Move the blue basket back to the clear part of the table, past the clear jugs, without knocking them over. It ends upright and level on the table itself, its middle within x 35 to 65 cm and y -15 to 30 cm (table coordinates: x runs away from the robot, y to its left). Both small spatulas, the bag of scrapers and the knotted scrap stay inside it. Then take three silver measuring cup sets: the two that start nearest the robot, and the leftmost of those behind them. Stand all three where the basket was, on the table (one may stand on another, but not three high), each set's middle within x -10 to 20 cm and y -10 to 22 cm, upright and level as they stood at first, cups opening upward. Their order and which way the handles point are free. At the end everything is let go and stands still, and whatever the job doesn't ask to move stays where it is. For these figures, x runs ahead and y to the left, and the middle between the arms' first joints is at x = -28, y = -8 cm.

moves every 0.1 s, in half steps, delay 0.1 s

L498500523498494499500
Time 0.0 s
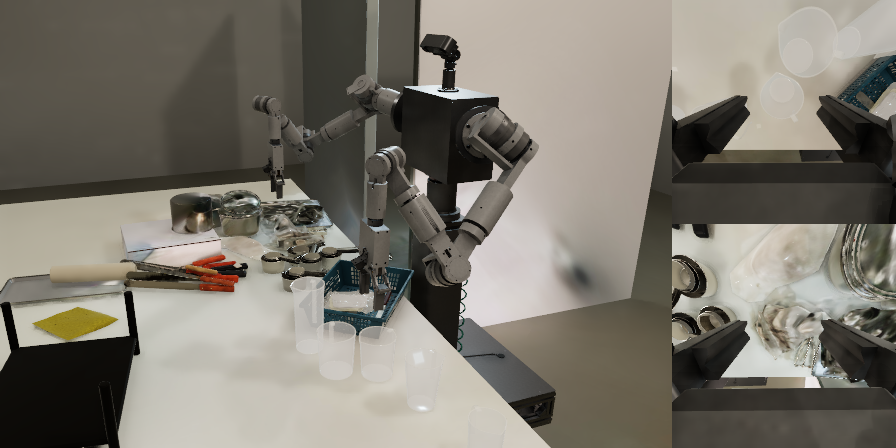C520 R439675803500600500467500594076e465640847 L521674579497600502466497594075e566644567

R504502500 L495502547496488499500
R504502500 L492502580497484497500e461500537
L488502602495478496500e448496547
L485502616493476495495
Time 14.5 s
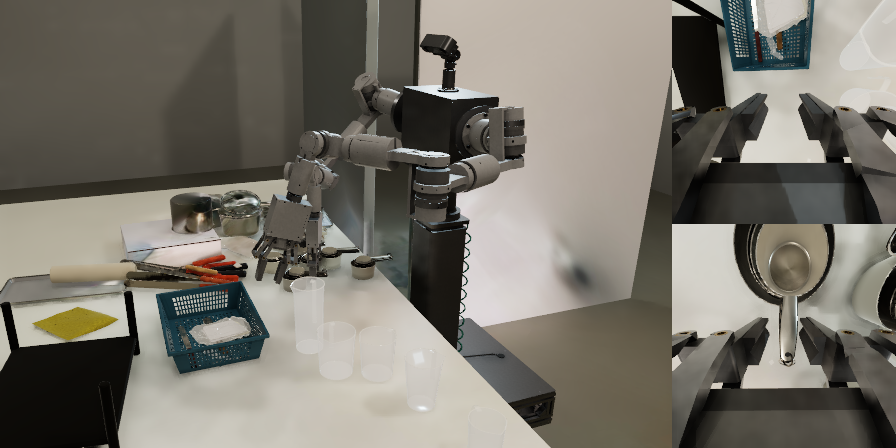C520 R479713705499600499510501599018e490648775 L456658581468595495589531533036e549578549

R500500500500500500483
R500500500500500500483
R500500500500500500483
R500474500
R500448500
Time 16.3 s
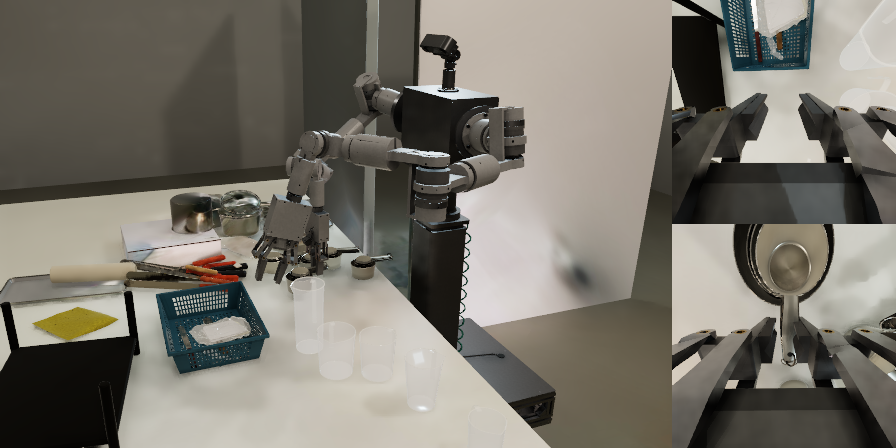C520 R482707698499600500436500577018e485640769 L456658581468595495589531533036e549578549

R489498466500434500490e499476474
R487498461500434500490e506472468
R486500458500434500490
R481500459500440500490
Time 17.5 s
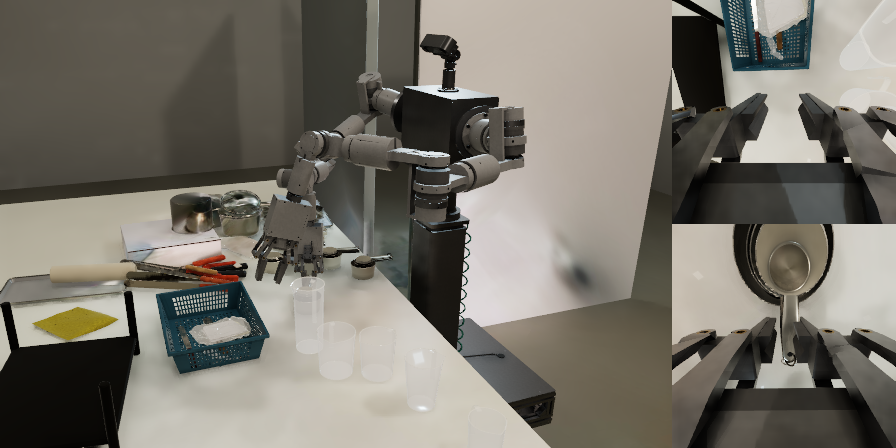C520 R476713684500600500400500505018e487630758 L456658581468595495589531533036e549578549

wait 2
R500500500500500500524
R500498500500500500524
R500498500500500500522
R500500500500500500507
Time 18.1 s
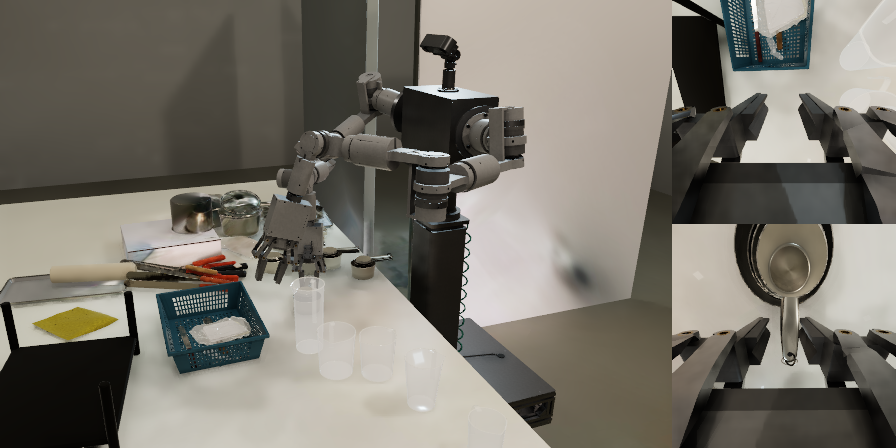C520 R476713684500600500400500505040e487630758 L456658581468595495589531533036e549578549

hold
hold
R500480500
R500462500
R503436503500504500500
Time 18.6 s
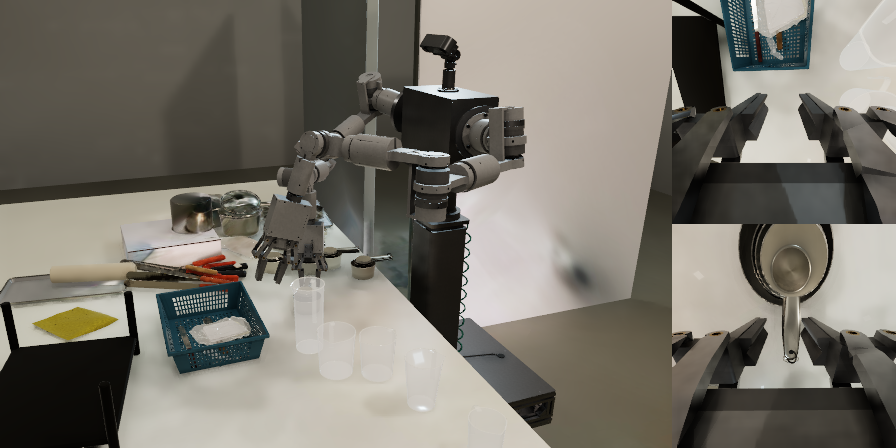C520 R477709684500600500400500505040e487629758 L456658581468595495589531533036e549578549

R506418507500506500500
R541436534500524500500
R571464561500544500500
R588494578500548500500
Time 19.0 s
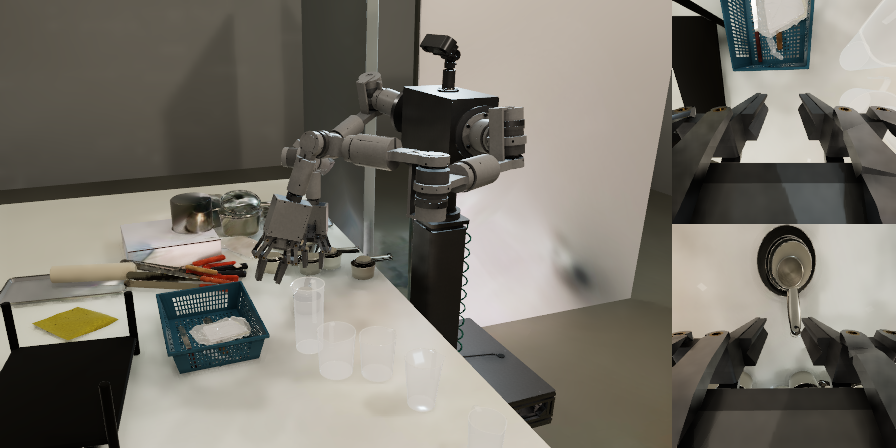C520 R485696690500600499403500524040e488633761 L456658581468595495589531533036e549578549

R590506578500548500500
R592514581503550499500
R592512579500552500500
R592512579500552500500
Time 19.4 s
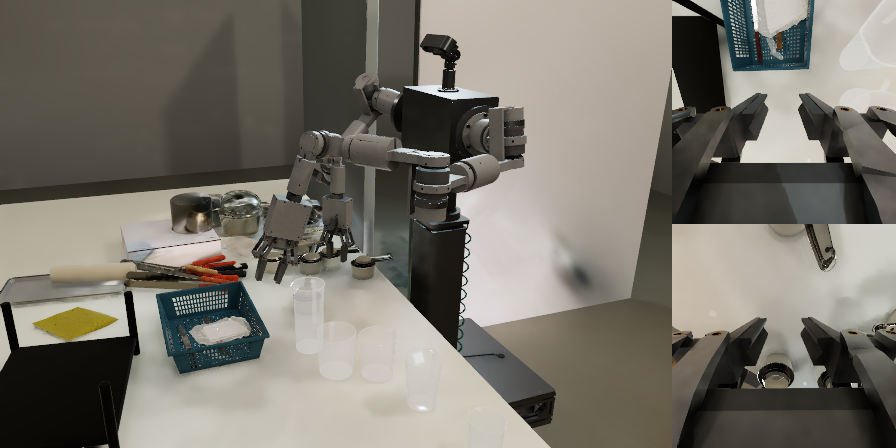C520 R503697707499600499420500559040e499648770 L456658581468595495589531533036e549578549

R592514579501550498500
R595512578501550498505
R594512580500552500505e564544545
R586510573500548500505e552536543
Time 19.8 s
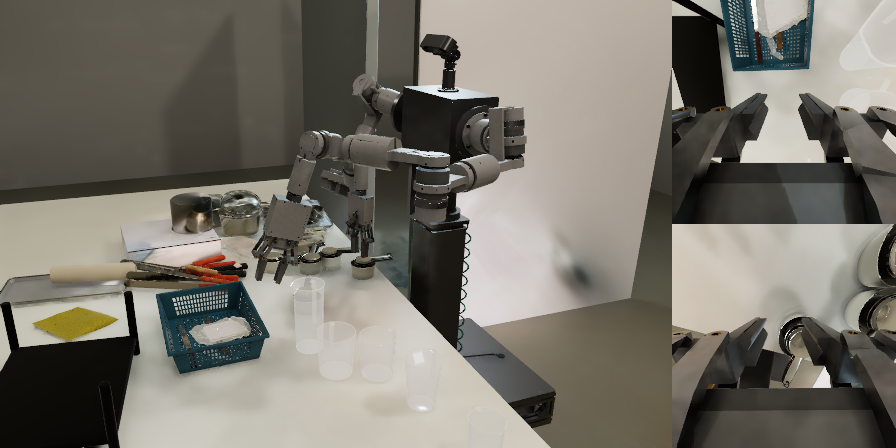C520 R523699723499600499450501587042e514659779 L456658581468595495589531533036e549578549

R579510568501540498500
R563508553501534498500
R550506542500526500500
R526502522500514500500e508506512
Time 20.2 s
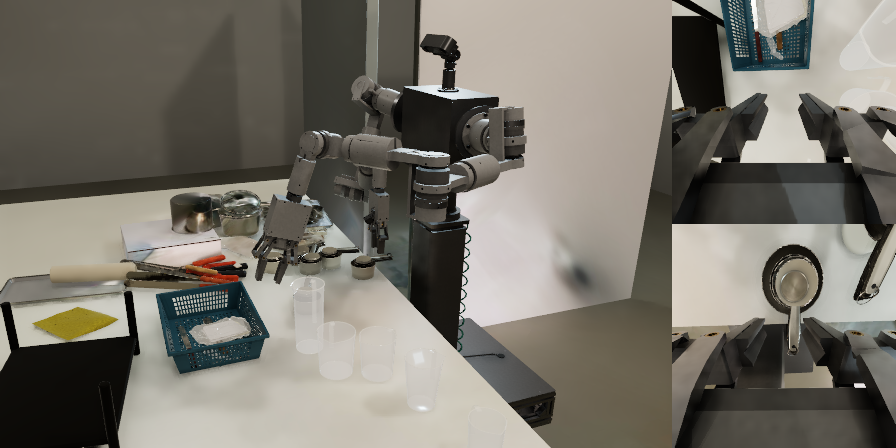C520 R536701734500600499474501597043e524665786 L456658581468595495589531533036e549578549

R508502507e489500500
hold
hold
hold
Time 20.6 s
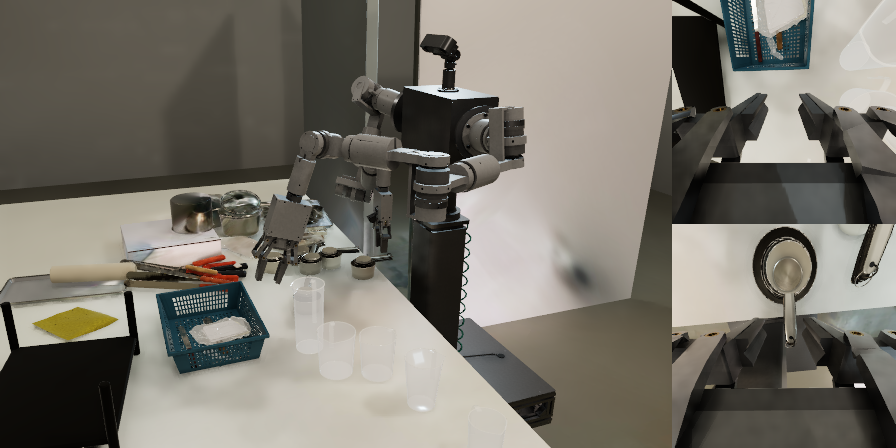C520 R538701735500600499476501597043e524666788 L456658581468595495589531533036e549578549

R502518505502492501500
R502536511502484501500
R501542509500490500500
R500542504e474508529
R501538503e473506522
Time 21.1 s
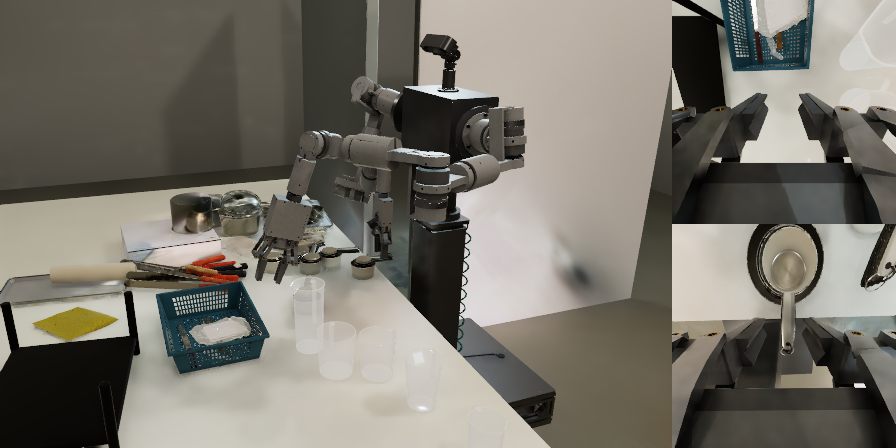C520 R538709737500600500469500595043e523667792 L456658581468595495589531533036e549578549

R497534501
R499520502
R499506502
hold
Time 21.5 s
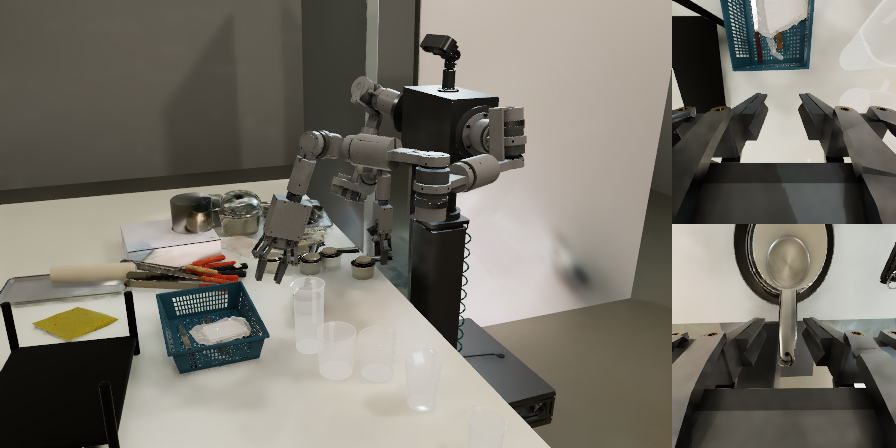C520 R538713737500600500469500595043e520668795 L456658581468595495589531533036e549578549

hold
R500500500500498500460
R500500500500498500460
R500500500500500500466
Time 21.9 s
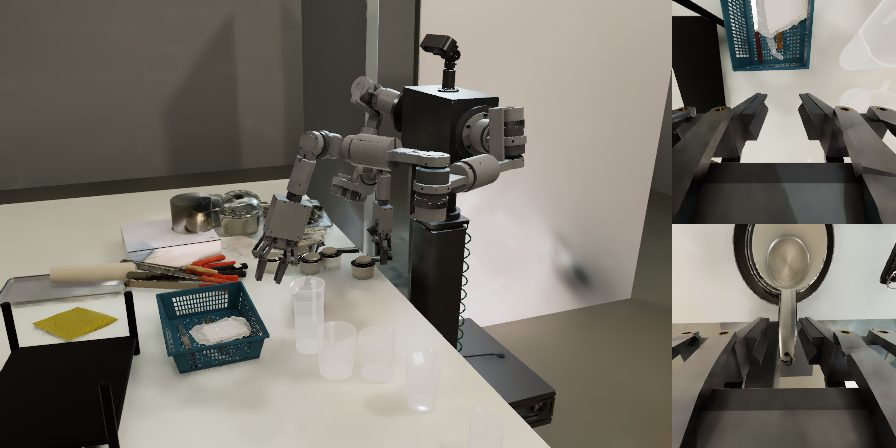C520 R538713737500600500468500595017e520668795 L456658581468595495589531533036e549578549

R500500500500500500483
R500500500500500500483
R500500500500500500483
R500476500
R500450500
R501466498
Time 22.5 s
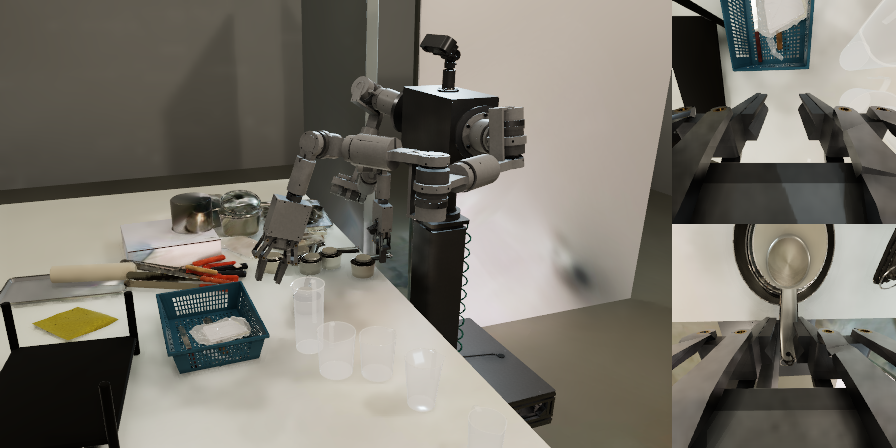C520 R538709737500600500468500595018e520668794 L456658581468595495589531533036e549578549

R501490498
hold
hold
R492500486500490500490
R483500472500478500490
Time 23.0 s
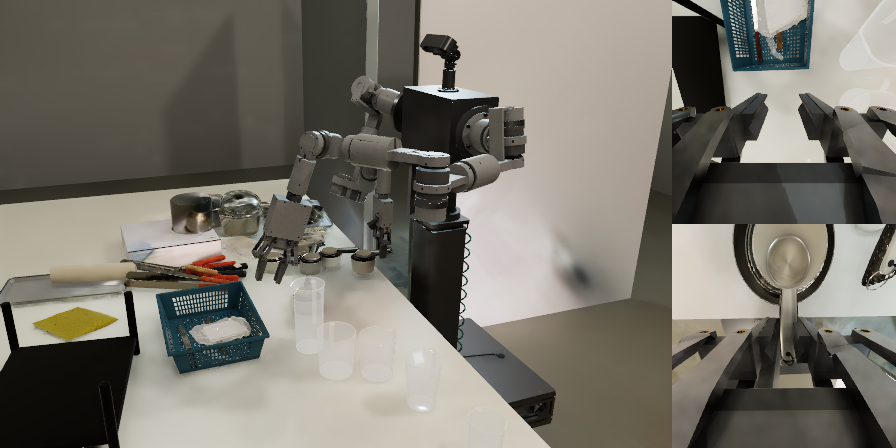C520 R537707736500600500465500594018e518666790 L456658581468595495589531533036e549578549

R468498454499464502490
R458496440499454502490e423464454
R445496424500446500490e410452449
R435496416498442499490
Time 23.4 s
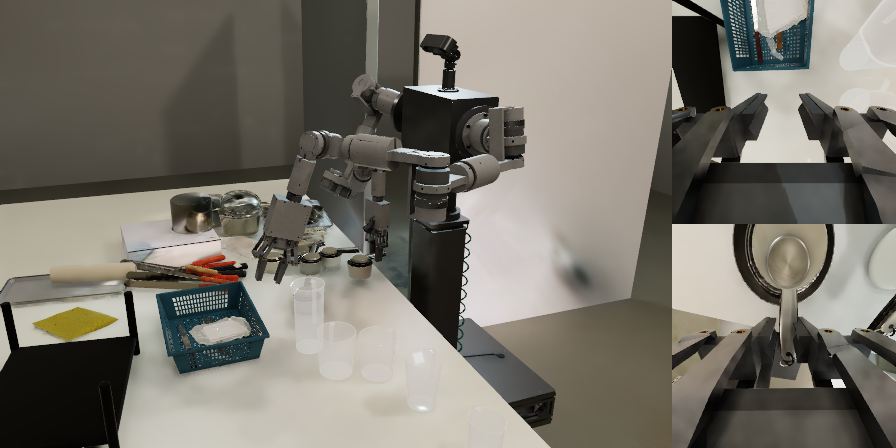C520 R530707724500600500435500576018e506659782 L456658581468595495589531533036e549578549

R430498412498442499490
R431498410499440502490
R429498405499442502490
R428498401500442500490
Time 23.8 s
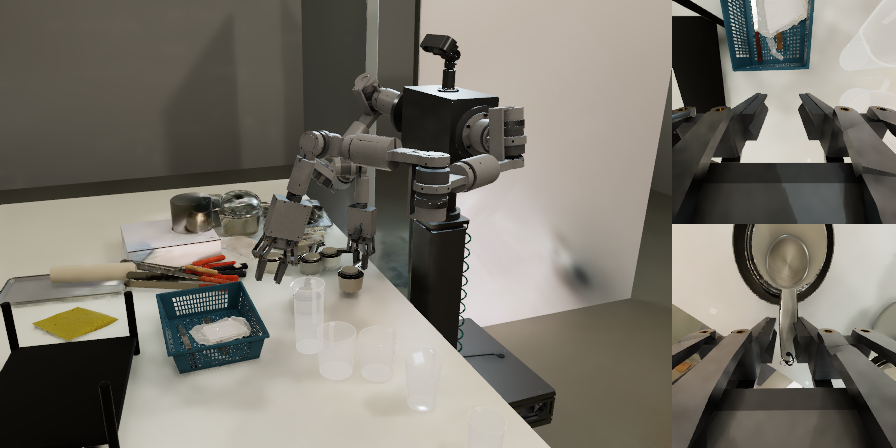C520 R515707706500600500408500540018e493647771 L456658581468595495589531533036e549578549

R434498409498448499490
R441498418497454501490
R461514445500470500490
R480524467500486500490e521496482
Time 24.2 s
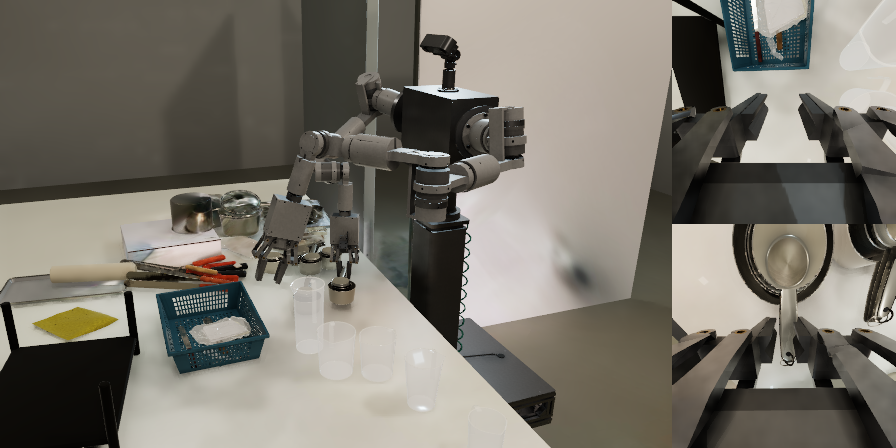C520 R503708689500600499400500508018e489637763 L456658581468595495589531533036e549578549

R494526487500494500490e527514497
R499524497
R500514500
hold
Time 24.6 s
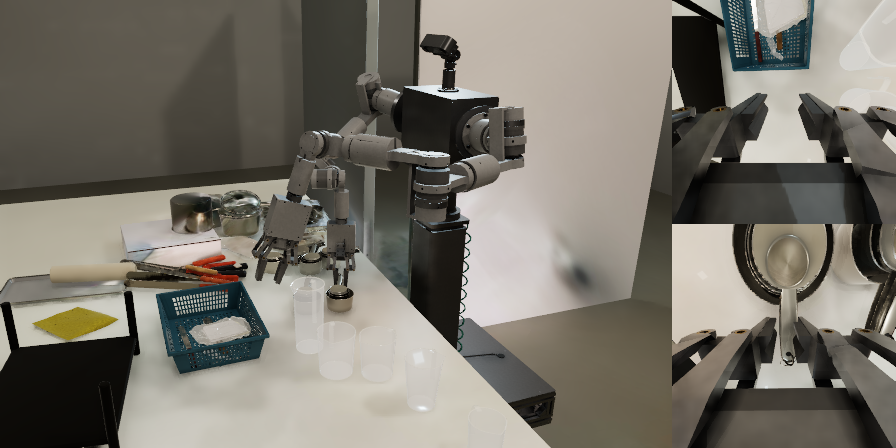C520 R502713688500600500400500505018e491637761 L456658581468595495589531533036e549578549

hold
hold
R500498500500500500524
R500498500500500500524
R500498500500500500522
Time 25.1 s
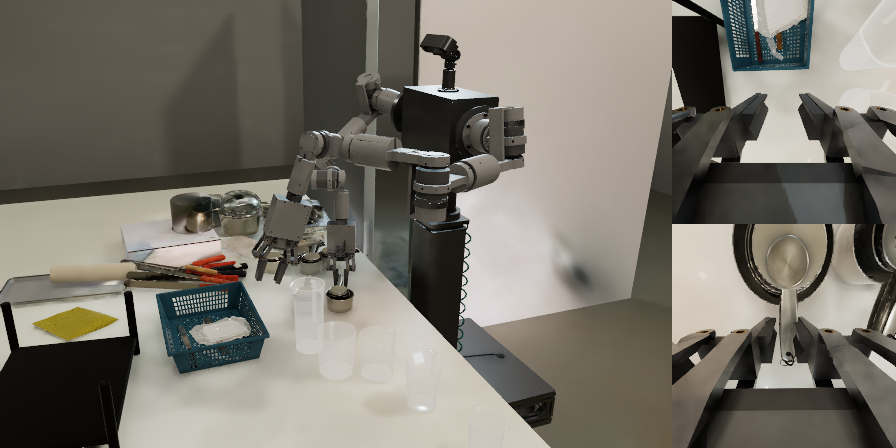C520 R502713688500600500400500505033e491637761 L456658581468595495589531533036e549578549

R500500500500500500507
hold
hold
R500480500
R500460500
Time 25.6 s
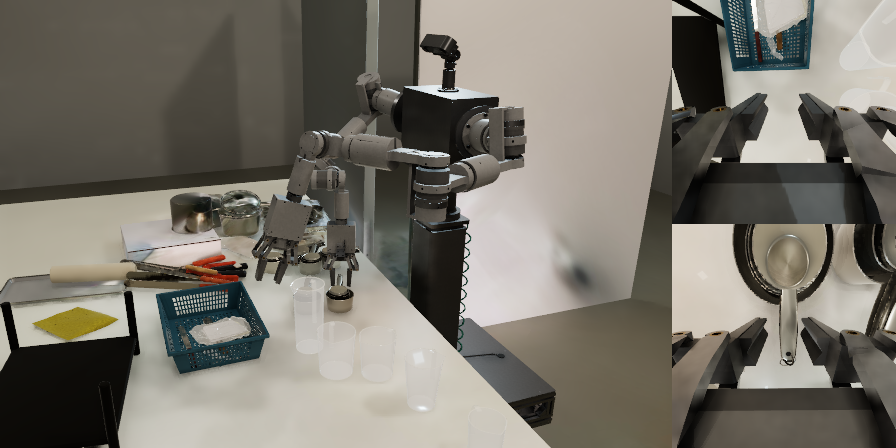C520 R502712688500600500400500505040e491636761 L456658581468595495589531533036e549578549

R500434504500504500500
R502416511500506500500
R503436555500532500500e500524523
R507464596500556500500e510562555
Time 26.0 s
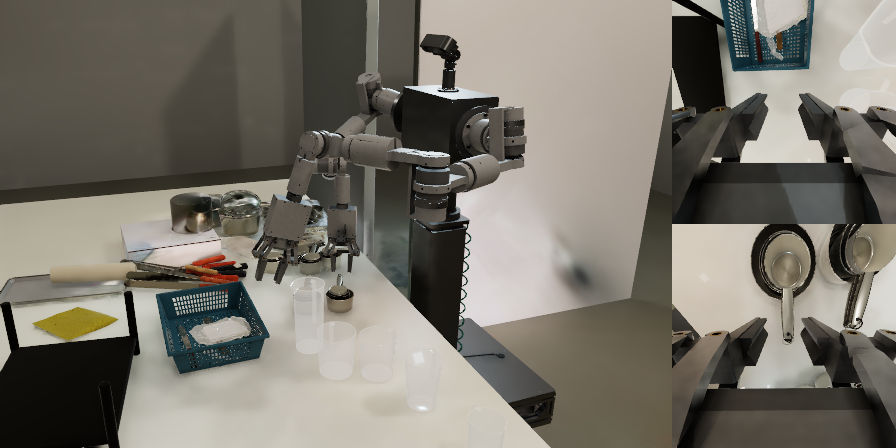C520 R503696692500600498401500516040e490637763 L456658581468595495589531533036e549578549

R509496619502564501500
R510510621500566500500
R512516624501568498500
R512516624501568498500
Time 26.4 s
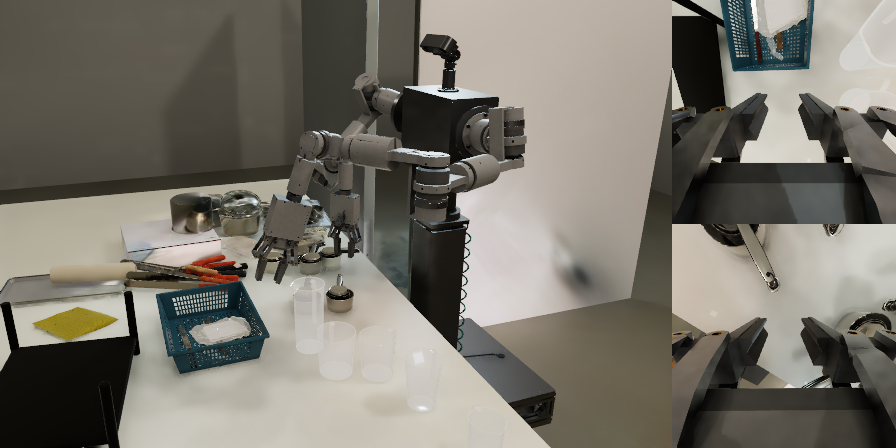C520 R505697717500600499422501562040e494651778 L456658581468595495589531533036e549578549

R512514622502568501505
R512514624502568501505
R509512612500562500505e522542585
R510512604501556498500e519534582
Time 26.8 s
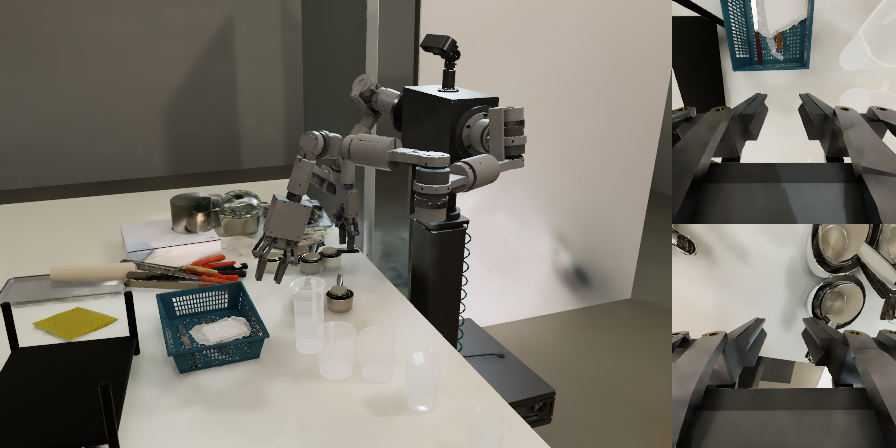C520 R507700742499600499462500592043e500662794 L456658581468595495589531533037e549578549

R508510582501542498500
R507508562500534500500
R503504533500518500500
R502502511e495500509
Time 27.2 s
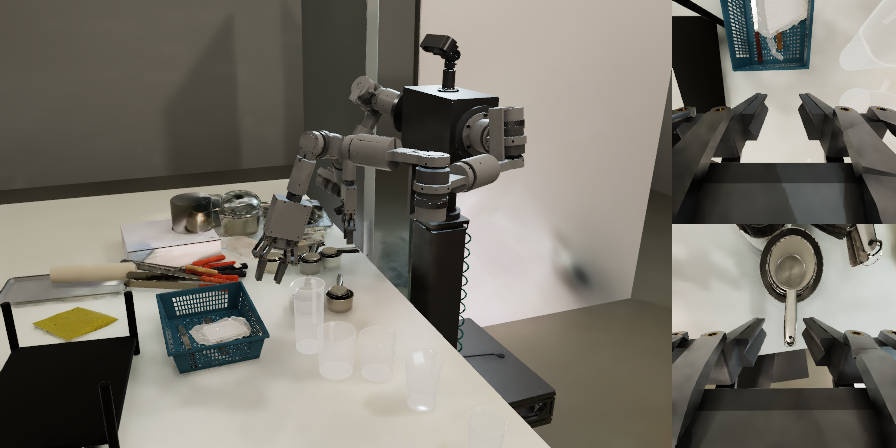C520 R509701755500600499485501599043e504667805 L456658581468595495589531533036e549578549

Re491498501
hold
hold
hold
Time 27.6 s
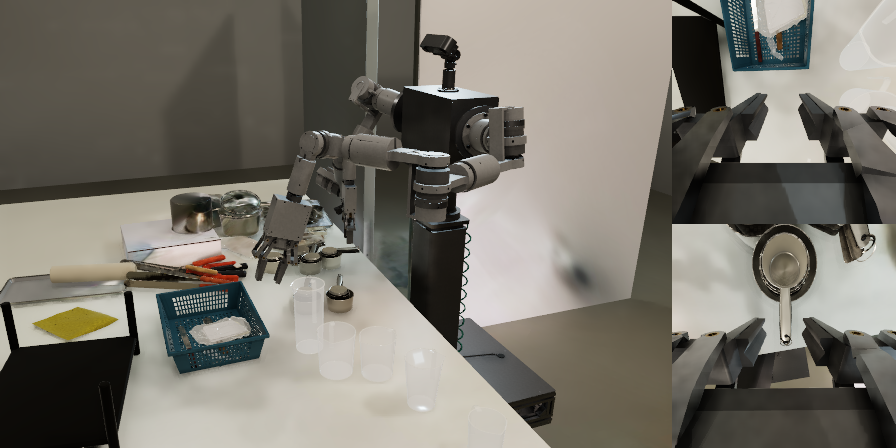C520 R509701755500600499486501599043e504667807 L456658581468595495589531533036e549578549

R499520502
R501540503502498501500
R502544505
R501542503
R499538502e493502531
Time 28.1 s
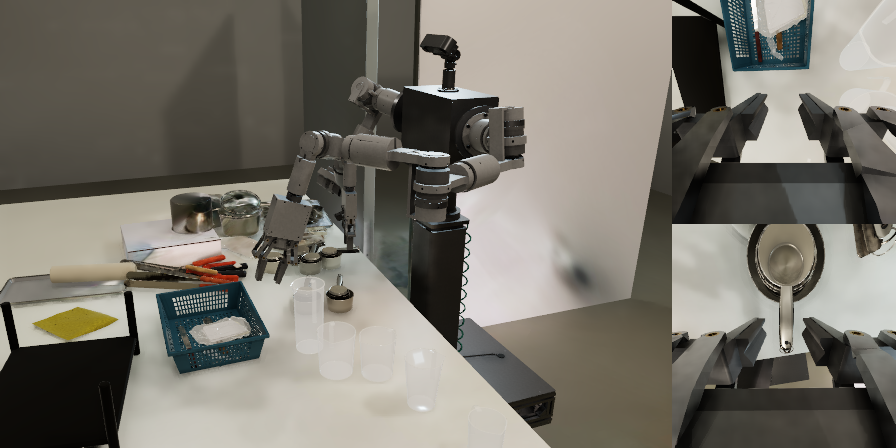C520 R509709755499600500484500599043e504668812 L456658581468595495589531533037e549578549

R499534502e490500528
R499518502
R500504500
hold
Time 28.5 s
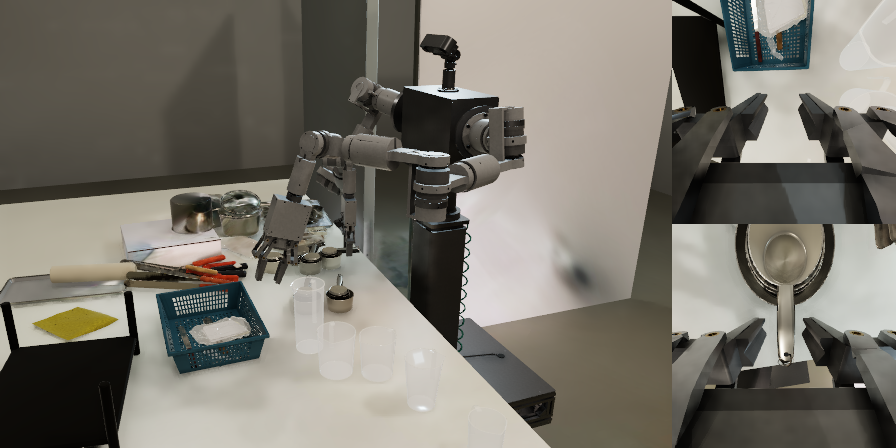C520 R508713755499600500484500599043e504669815 L456658581468595495589531533036e549578549

hold
R500500500500498500460
R500500500500498500460
R500500500500500500467
